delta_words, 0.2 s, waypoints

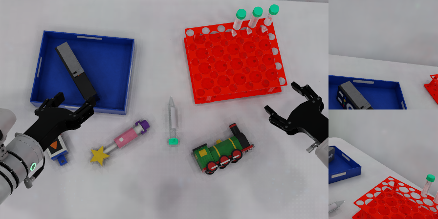R 239 800 243, -48 50 72, 75 -20 63, 64. L -170 758 227, 37 57 73, 92 -32 -22, 64. Camera 932, 0 96 27, 100 0 0

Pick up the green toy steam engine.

R left 23 down 7 near 21 tipnear 6 ccw 15 tipright 16 L left 2 up 3 near 37 tipnear 14 tipleft 3
